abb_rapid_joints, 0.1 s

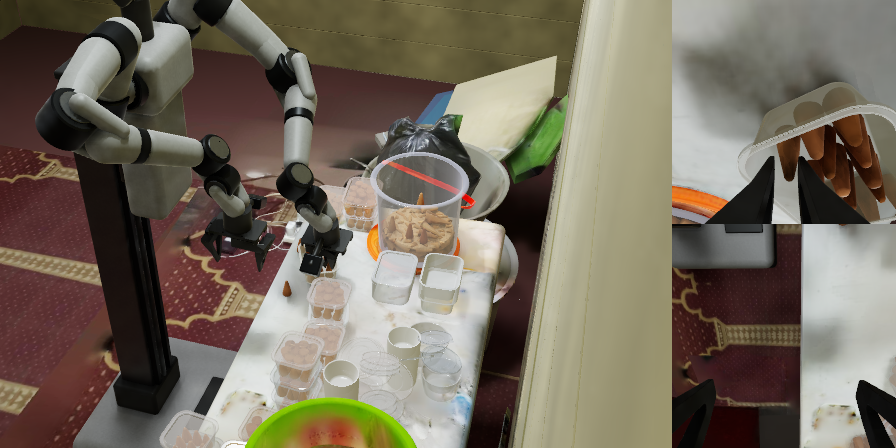R joints -70 77 -93 -135 4 47 -48, 267 -215 167, -4 -1 -100, 100 -1 -4, 89. L joints -52 2 -85 -77 -9 68 -57, 399 -24 41, 1 17 -98, -100 8 1, 14. Camera 846 -1446 1274, -23 76 -60, 96 29 0
T_ROB_R: MoveAbsJ [-70.4,76.8,-93.1,-134.7,3.9,47.2,-48.1], vmax, fine, tool0;
T_ROB_R: g_MoveTo 89.2;
T_ROB_L: MoveAbsJ [-51.6,1.9,-85.1,-77.4,-8.7,67.9,-56.6], vmax, fine, tool0;
T_ROB_L: g_MoveTo 14.5;

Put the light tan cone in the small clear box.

T_ROB_L: MoveAbsJ [-55.4,3.8,-84.7,-82.0,-7.1,69.8,-58.6], vmax, fine, tool0;
T_ROB_L: g_MoveTo 17.7;
